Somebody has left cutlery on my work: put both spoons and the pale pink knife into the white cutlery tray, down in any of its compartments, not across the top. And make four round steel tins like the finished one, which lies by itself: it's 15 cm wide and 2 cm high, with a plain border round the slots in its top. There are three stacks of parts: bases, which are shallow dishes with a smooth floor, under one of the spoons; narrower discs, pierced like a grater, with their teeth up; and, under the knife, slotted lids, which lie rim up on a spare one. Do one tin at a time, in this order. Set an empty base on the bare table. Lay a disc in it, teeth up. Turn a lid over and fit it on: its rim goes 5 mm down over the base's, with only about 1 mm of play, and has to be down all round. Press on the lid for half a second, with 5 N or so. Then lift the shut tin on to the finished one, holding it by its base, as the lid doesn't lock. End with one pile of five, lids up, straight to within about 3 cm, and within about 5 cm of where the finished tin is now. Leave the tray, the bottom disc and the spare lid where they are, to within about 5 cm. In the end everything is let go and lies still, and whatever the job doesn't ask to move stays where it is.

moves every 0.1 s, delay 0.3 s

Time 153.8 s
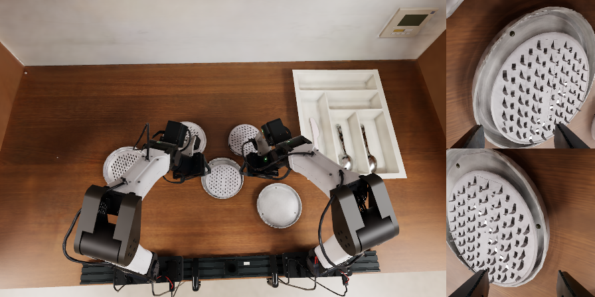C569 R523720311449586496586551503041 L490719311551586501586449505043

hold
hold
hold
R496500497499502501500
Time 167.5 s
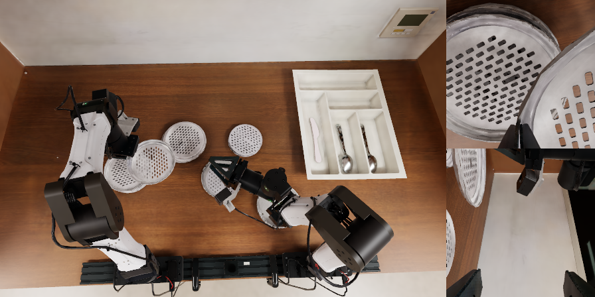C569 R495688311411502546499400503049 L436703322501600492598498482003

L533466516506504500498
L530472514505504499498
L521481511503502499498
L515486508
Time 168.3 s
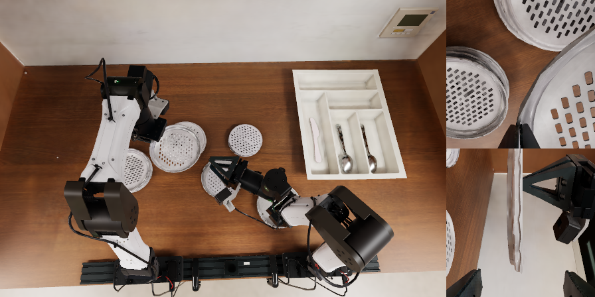C569 R495688311411502546499400503049 L453689328499600496596500471003

L504491504
L504491504
L504493504
L503496502
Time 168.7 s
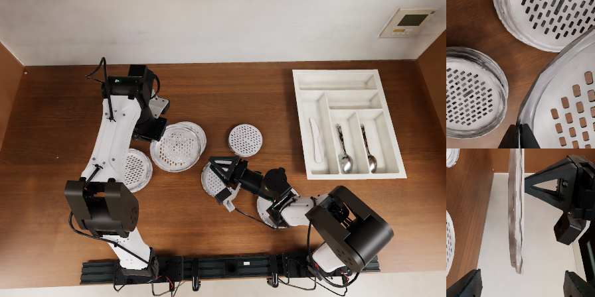C569 R495688311411502546499400503049 L453689328499600497596500471003

L501498501
hold
hold
hold
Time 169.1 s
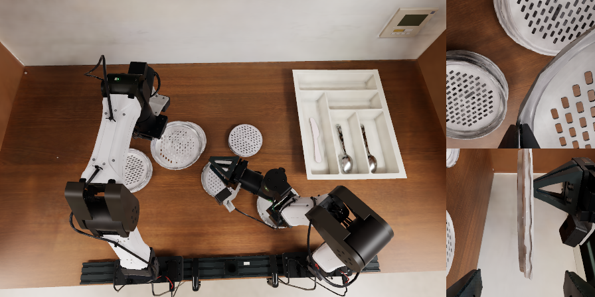C569 R495688311411502546499400503049 L454687329499600499596500471003

R497500501
R494500503
R486501507
R479501510
R481502511
R480504508
R480504508
R481505507
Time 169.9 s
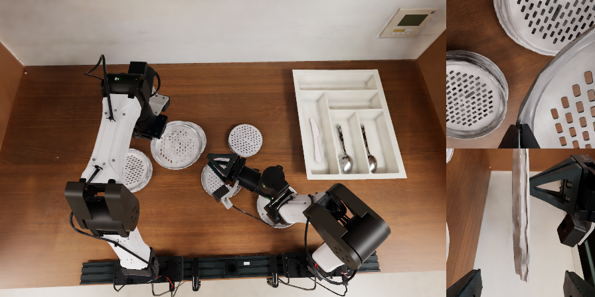C569 R493687314411501546500400502049 L454687329499600499596500471003

R483505506
R484505505
R483504505
R483504505
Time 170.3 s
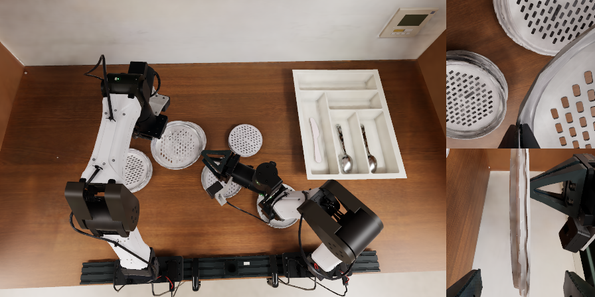C569 R489687316412501547500400502049 L454687329500600499596500471003

R486505503
R487506502
R487506502
R487505502
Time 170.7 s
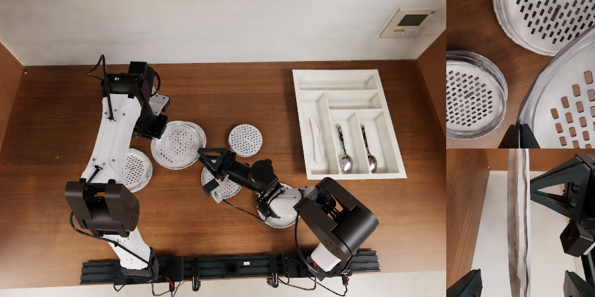C569 R487687318412501547500400502049 L454687329500600499596500471003

R489505502
R490505501499499499460
R491505500499499499460
R491505500499499499472
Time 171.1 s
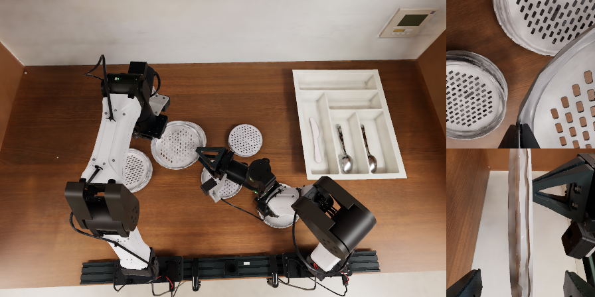C569 R486687318412501547500400502049 L454687329500600499596500471003

R491504500500499499488
R492503500500499499489
R494502500500499499489 L503500500
R496501499 L505500499
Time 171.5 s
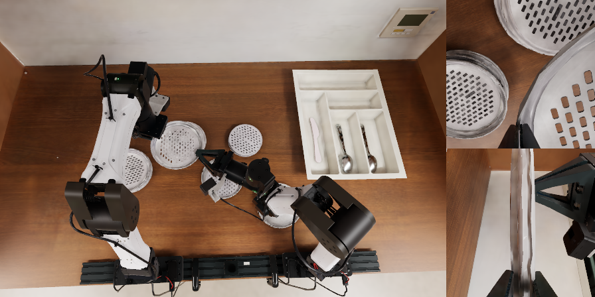C569 R485688318412502547499400502012 L453687329498600499596501472003

R497501499 L506500499
R498501499 L506500499
R498500499 L506500499
L507500499
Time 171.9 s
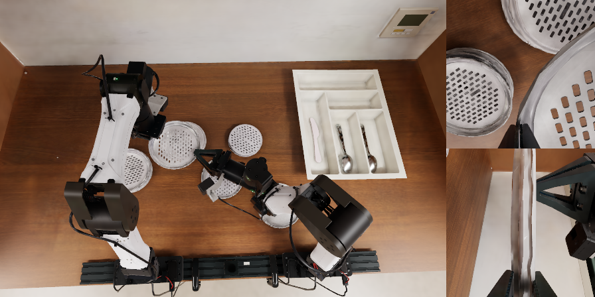C569 R484688318412502547499400503012 L452687329497600499596502472003

L507500499
L507500499
L507500499
L507500499500501497520
L507500499500501497520
L506500499500501498513
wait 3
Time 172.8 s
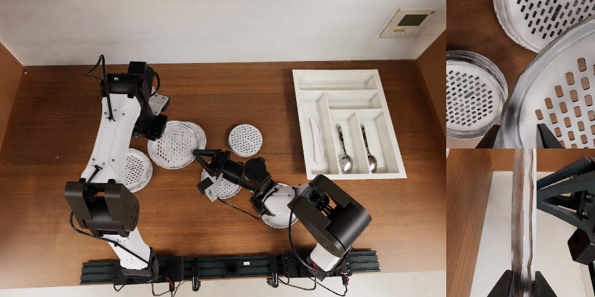C569 R483689319412503547498400503012 L454687329500600498596500472022

L500497499501501500500
L499494499502500500500
R504502498 L496487501506500499500
R507504496 L493481503509500498500
R513508493498500501490 L487479506511500497500
R518514490496499501490 L481480509511500497500
R522518491482497506490 L477486508508500500500
R523518494469495511490 L475490507507500502500
R524515497452494518490 L480490506507500503500
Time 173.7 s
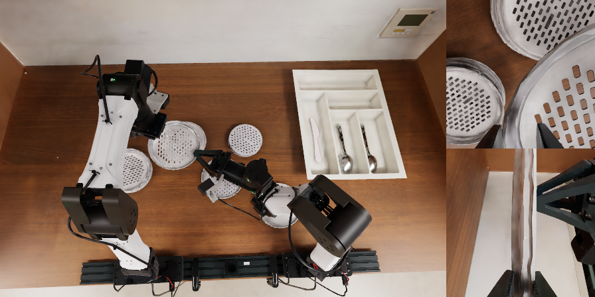C569 R485688316411500546500400500012 L455684330505600505596496471022

R522513496440492522490 L483490504505500504500
R521512495432491523490 L485490501504499504500
R520512494429491522490 L485490501504499505500
R520511493424492520490 L488495499504498505500
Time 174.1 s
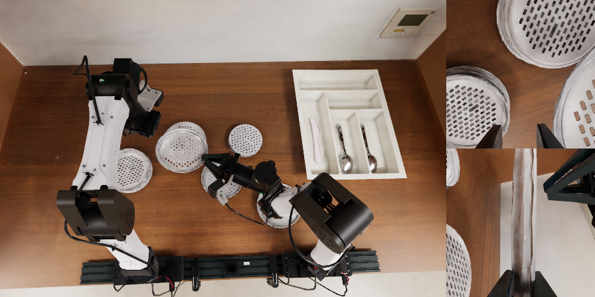C569 R491692316409503541512407535012 L452683332508599507595495470022

R521508491421493519490 L491499497503496505500
R521501492421495518490 L500512489500494504500
R520495493423497516490 L507525482497491504500
R519494494423500512490 L514533477495488504500
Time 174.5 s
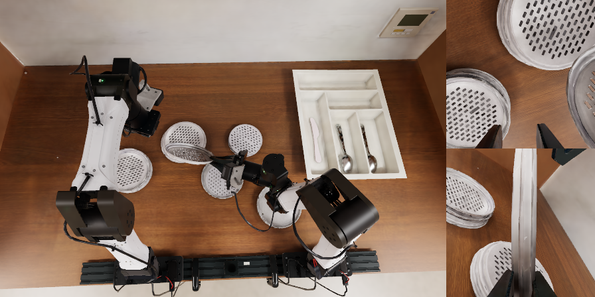C569 R496699315405513530522458588012 L452683332508599510595495470022

R518490496425502509490 L517534476495487504500
R517486498430505506490 L517535476496485504478
R517485500435507504490 L517536476496484505478
R517486501438510500490 L517537475496483506496
